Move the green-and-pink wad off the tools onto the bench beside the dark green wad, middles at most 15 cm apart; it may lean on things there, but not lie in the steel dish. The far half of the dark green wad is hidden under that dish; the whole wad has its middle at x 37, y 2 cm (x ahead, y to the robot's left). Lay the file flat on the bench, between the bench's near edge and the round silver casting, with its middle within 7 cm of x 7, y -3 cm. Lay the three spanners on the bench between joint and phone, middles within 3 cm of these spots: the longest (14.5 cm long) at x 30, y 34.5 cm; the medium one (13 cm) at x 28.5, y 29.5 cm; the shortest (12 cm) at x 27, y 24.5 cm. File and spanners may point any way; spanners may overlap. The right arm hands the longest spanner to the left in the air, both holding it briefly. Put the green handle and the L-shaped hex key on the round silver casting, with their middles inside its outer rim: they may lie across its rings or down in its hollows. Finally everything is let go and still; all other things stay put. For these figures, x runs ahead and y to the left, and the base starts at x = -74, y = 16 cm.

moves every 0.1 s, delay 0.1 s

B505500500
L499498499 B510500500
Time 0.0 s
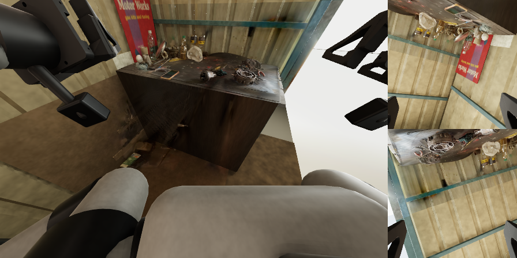C546 R573517315499536593405471510089e612563229 L450515314501534594406532489089e411563229

L499498499 B515501500
L499498500 B518501499
L499498500 B519501499
B519502499
B519502499
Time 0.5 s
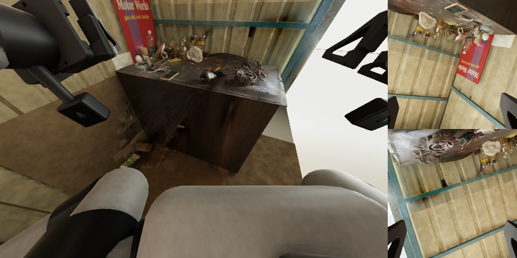C546 R575518318500536593405471511089e613564232 L452516318502534594406532490089e413565233

B519502499
B519502500
B519502500
B519502499
B520502499
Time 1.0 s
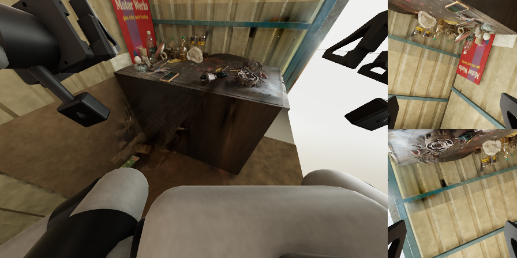C546 R577517317499536593405471510089e616563231 L454514315501534594406532489089e415563230

B520502499
B520502499
B519502499
B519502499
B519502499
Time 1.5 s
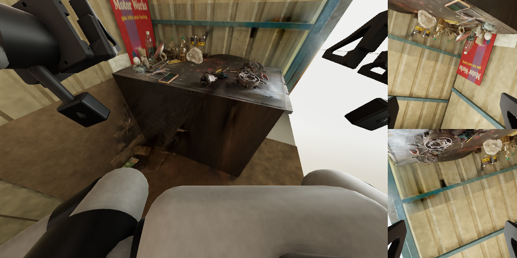C545 R574518318500536593405471511089e612564233 L451516318502534594406532490089e411564233

B519501500
B519501500
B519502499
B519502499
B519502499
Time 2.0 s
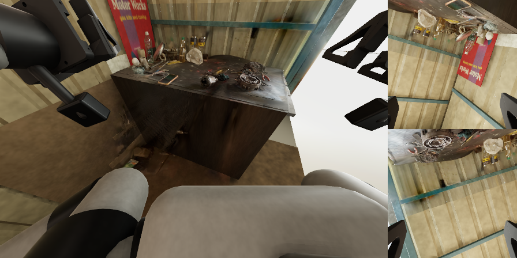C545 R573517322500536593405471511089e611563236 L450514322502534594406532490089e411563237

B519502499
B520502499
B520502499
B520502499
B519502500
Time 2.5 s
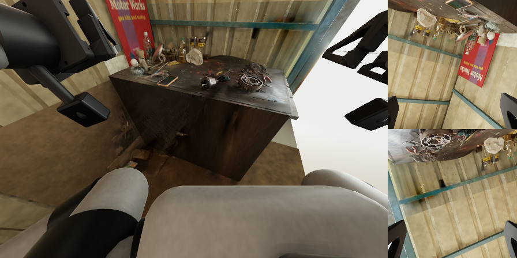C546 R576521317500536593405472511089e614567231 L453518317502534594406532490089e413567233

B519502500
B519502499
B519502499
B519502499
B519502499
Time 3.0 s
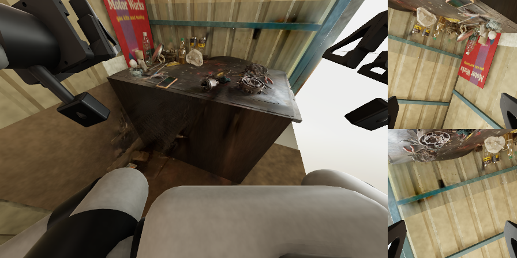C546 R579518318499536593405472511089e618564232 L456516317501534594406532490089e417564232

B519501499
B519501499
B519502499
B520502500
B520502500
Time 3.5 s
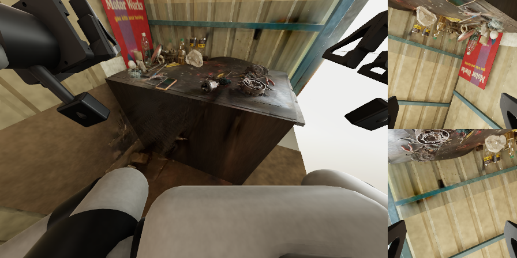C546 R577515317499536593405472510089e616561232 L454512316501534594406532489089e415561231

B520502499
B519502499
B519502499
B519502499
B519502499
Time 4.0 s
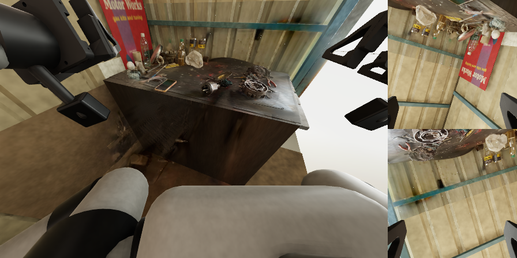C546 R578518316499536593405472511089e616564230 L455516315501534594406532490089e415564230

B519502499
B519502500
B519502500
B519502499
B520501499
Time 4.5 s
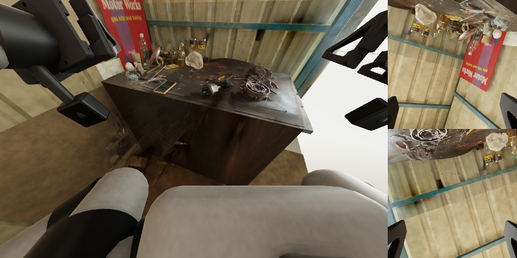C545 R576516316499536593405472511089e615562230 L453514315501534594406532490089e414562230

B520501499
B520502499
B519502499
B519502499
B519502499
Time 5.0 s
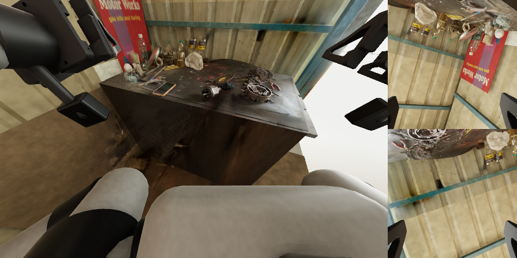C546 R575521322499536593405472510089e614567237 L452518320501534594406532489089e414567235

B519502499
B519502500
B519502500
B519502499
B519502499
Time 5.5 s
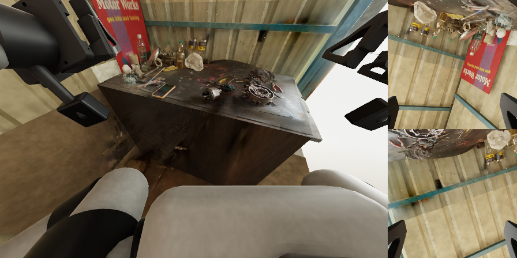C545 R578518317500536593405472511089e617564232 L455515317502534594406532490089e416564232

B519502499
B520502499
B520502499
B520502499
B519502499
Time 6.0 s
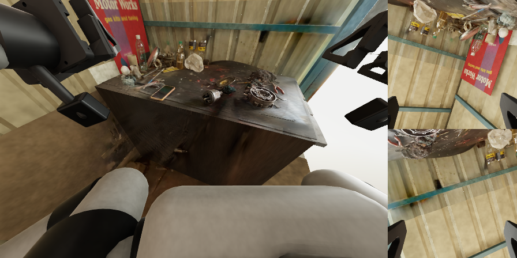C545 R572517318499536593405472511089e611563232 L449515317501534594406532490089e410563233

B519501499
B519501500
B519502500
B519502499
B519502499
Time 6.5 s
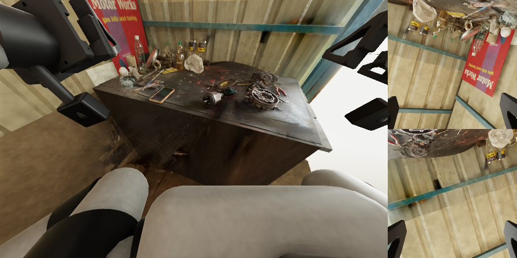C545 R576518316500537593405472511089e615564230 L453515315501534594406532490089e414564231

B519502499
B519502499
B519502499
B519502499
B519502500
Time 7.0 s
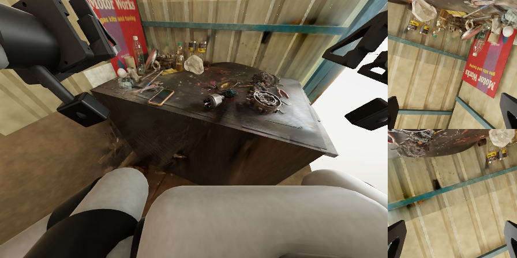C545 R577517316500536593405472511089e615563230 L454514316502534594406532490089e414563232

B520502500
B520502499
B520502499
B519502499
B519502499
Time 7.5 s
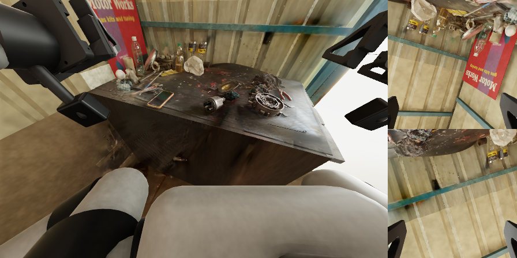C545 R576516319500536593405472511089e614562233 L453514319502534594406532490089e413562234

B519501499
B519501499
B519502499
B519502500
B519502499
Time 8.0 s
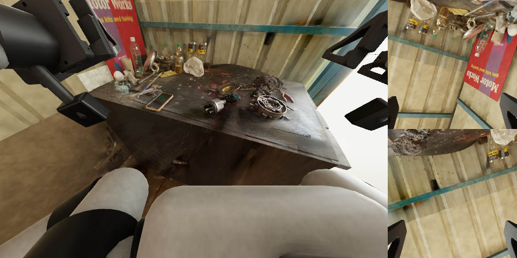C546 R575518314499537593405472511089e614564229 L452516314501534594406532490089e413564229

B519502499
B519502499
B520502499
B520502499
B520502500
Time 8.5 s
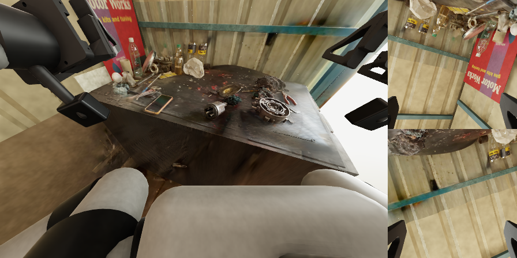C545 R577517315500537593405472512089e614562229 L454514316502534594406532491089e413563231

B519502500
B519502499
B519502499
B519502499
B519502499
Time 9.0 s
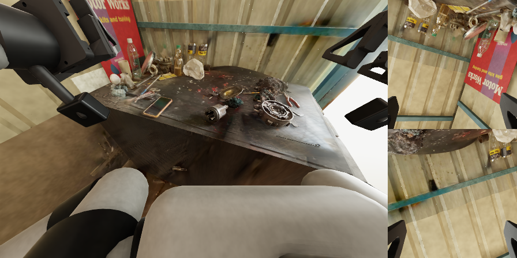C546 R581516318500537593405472511089e619562232 L458514317501534594406532490089e419562232

B519501499
B519501500
B519502500
B520502499
B520502499
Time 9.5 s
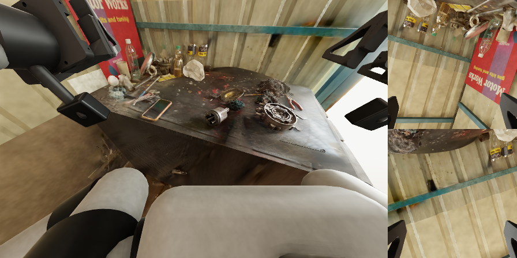C546 R575522312500537593405472511089e614568227 L452520312502534594406532490089e413568227

B520502499
B519502499
B519502499
B519502499
B519502499
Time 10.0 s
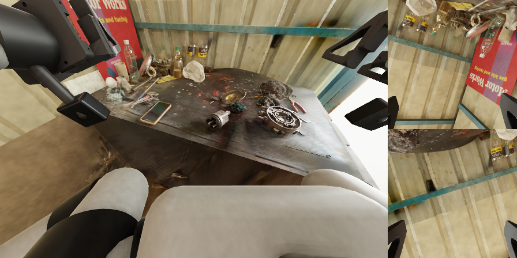C545 R577517317500537593405472511089e615563231 L454515317502534594406532490089e414563232

B514501499
B509501500
hold
hold
hold
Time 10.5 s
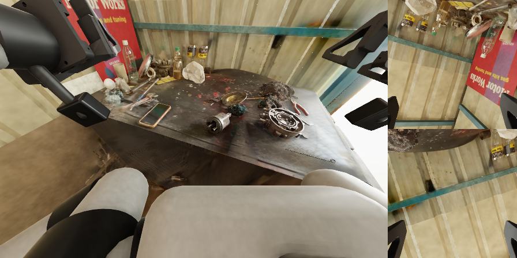C545 R576517314502537593405472513089e613563228 L453515316504534594406532492089e412563233

hold
Re500500500
R502499501500500501500e500501501
R504496502500500503500e501501503
R507493504501499504500e501501505
R511490504502499506500e501501506
R513488505502500507500e501502507
R515486506502499508500e502501509
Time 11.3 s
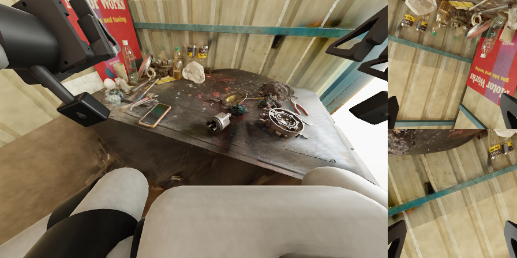C545 R578515316498537593407466512089e613563230 L453515316504534594406532492089e412563233

R518485508502499509500e502501511
R519485509502499510500e502501512
R519485510502498511500e502501513
R521484512502498512500e502500515
R523485514501498512500e502500517
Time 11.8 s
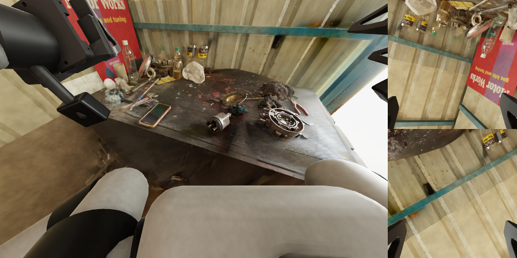C545 R587510322489535593414449509089e615563236 L453515316504534594406532492089e412563233

R522486516501498513500e502499518
R523487518501498513500e502499519
R523488520501497514500e502498520
R522490523500496514500e501497521
R519493525499496514500e501496522
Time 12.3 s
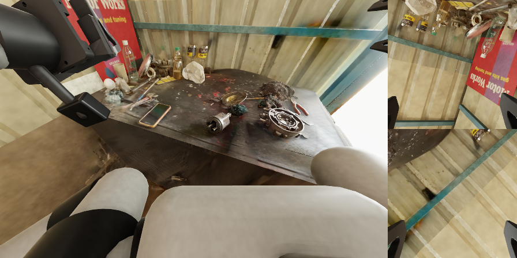C545 R598505332476532592428430506089e616562245 L453515316504534594406532492089e412563233

R515495527498496513500e500495523
R512496529498495513500e500493524
R509499532497495513500e499492524
R505502534496494512500e498491525
R499503535495494511500e497489525
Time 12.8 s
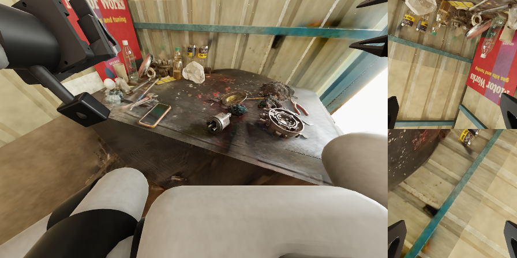C545 R604507349461532586446416507089e616559257 L453515316504534594406532492089e412563233

R494505535494494510500e496487525
R487507535493493509500e495486525
R483510536492493507500e494484524
R478512535492493505500e494483523
R474513531492493504500e493482522
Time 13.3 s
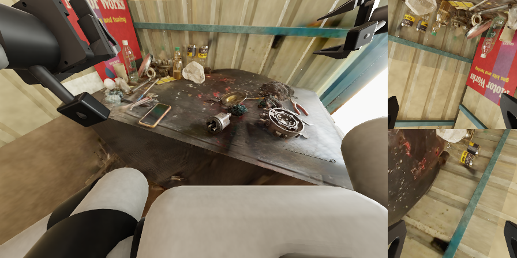C545 R598515368445538575459410516089e615552269 L453515316504534594406532492089e412563233

R470515529491493502500e492481521
R467518526490494500500e491479520
R465519522490494498500e490478518
R466521519490494497500e489477517
R468523516490495496500e488476516
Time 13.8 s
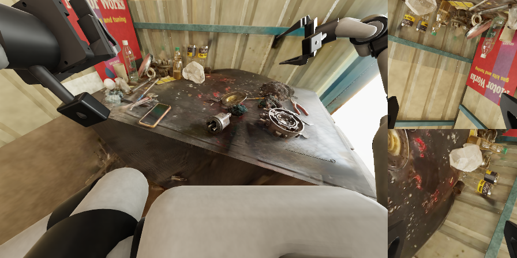C545 R582528382437552558457415530089e610542279 L453515316504534594406532492089e412563233

R470524511490495494500e488476514
R473525507490496491500e487476512
R477526504491496490500e487476510
R482526501491497489500e487476508
R489526499492498488500e487476506
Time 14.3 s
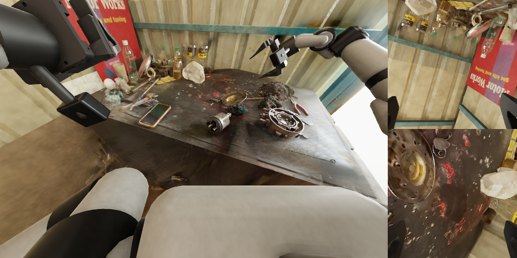C545 R569546386442571540443430543089e604530285 L453515316504534594406532492089e412563233

R494523497493499487500e487476505
R500522496493499486500e487477503
R506519495494500486500e487478502
R511517493495500485500e488479500
R516515493495501485500e489480499
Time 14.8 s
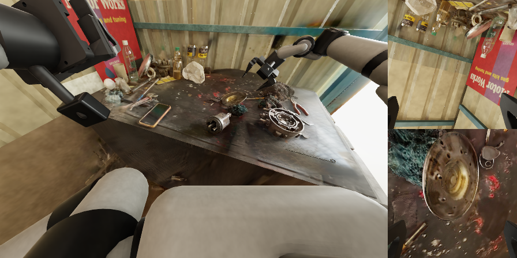C545 R569561383462589526428454552089e598519287 L453515316504534594406532492089e412563233

R520510493496502486500e489481498
R522508493497501486500e489482497
R524504494498502486500e490483497
R525501494498502487500e491485496
R525498494499502488500e492486496
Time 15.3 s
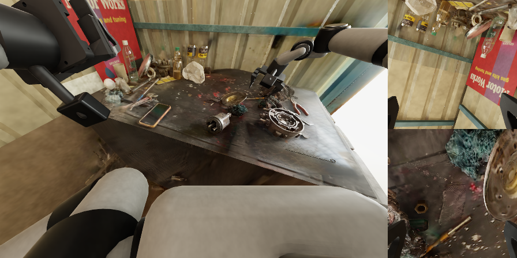C545 R581568378487598518421479558089e593510286 L453515316504534594406532492089e412563233

R525496494499502489500e492487496
R523495495499502490500e493489497
R519494496500502491500e494491497
R516495496500501492500e495493498
R513495499500501494500e496495499
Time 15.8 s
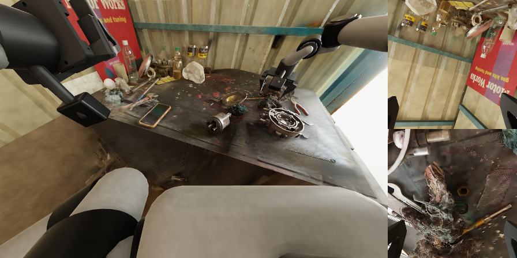C545 R593568374506599515421496561089e590505284 L453515316504534594406532492089e412563233

R510495500500501496500e496497500
R506498500e497498500
R502499500e498499500
hold
hold
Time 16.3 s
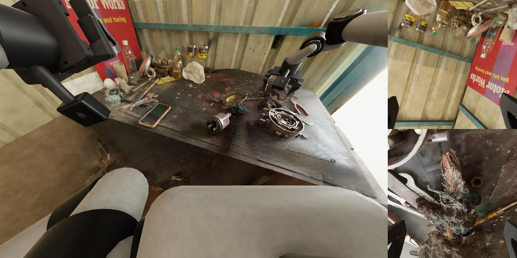C545 R597567373511598514422499563089e589504284 L453515316504534594406532492089e412563233

hold
hold
hold
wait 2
R502507501500501500495
R503514503501501499495
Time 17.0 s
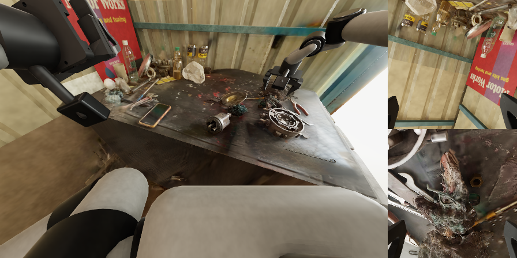C545 R597566373511598514422500562088e589504284 L453515316504534594406532492089e412563233

R505525505501502499492
R506535507501503499492
R504538506500502500492
R502534505500501501492
R501526505501500501492
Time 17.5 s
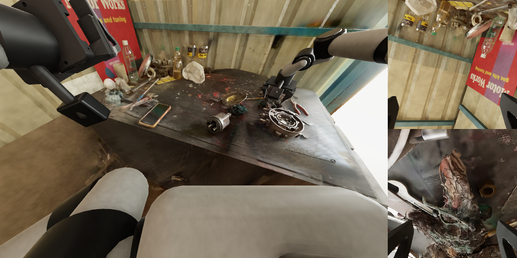C545 R600579375514598515423501564074e590508287 L453515316504534594406532492089e412563233

R503522505501501500492
R502513504501501500492
R500507503500501501492
R500503503501501501493
R500501502
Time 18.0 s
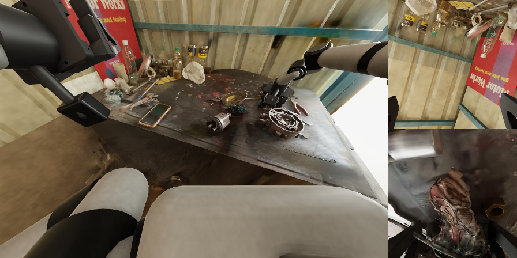C545 R601587377513598515423500564058e589512289 L453515316504534594406532492089e412563233

R499500501500500500492
R499500501500501500492
R499501501500500500492
R499501501501500501492
R500500501501500500492
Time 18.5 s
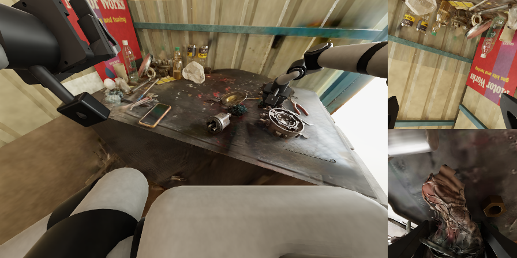C545 R600587377513598516423500564045e589512289 L453515316504534594406532492089e412563233

R500500500500500500492
R500500501500501500492
R500501500500501500492
R500500500500500500492
R500500500500500500492
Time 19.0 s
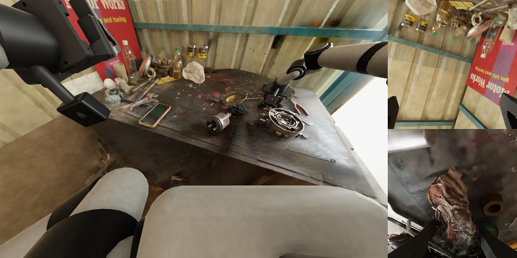C545 R601587377513598516424500565033e589512289 L453515316504534594406532492089e412563233

R499501500500500500492
R500501499500500500495
R500500500500500500506
hold
hold
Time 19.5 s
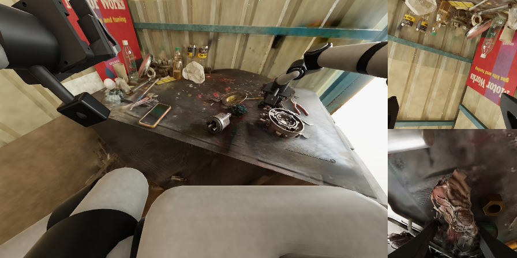C545 R601587377513598516424500565032e589512289 L453515316504534594406532492089e412563233

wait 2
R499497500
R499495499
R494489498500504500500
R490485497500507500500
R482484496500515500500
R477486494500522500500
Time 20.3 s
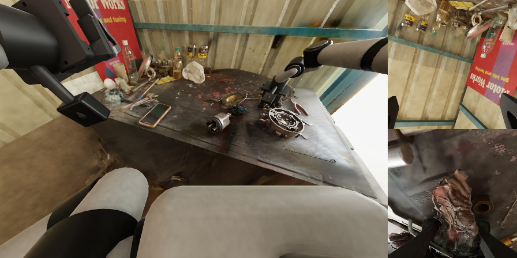C545 R597584376514598514430500571032e589509287 L453515316504534594406532492089e412563232

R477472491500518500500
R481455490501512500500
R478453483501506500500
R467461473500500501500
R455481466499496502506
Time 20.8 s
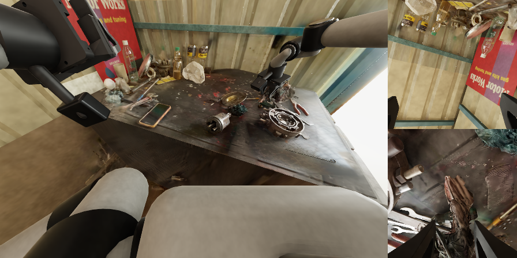C545 R584567370516598511447499585031e589498278 L453515316504534594406532492089e412563233

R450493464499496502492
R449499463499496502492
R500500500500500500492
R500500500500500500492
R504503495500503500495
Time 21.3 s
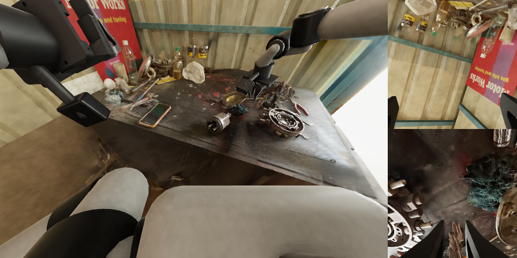C545 R567565359514599510443500582017e588492271 L453515316504534594406532492089e412563233

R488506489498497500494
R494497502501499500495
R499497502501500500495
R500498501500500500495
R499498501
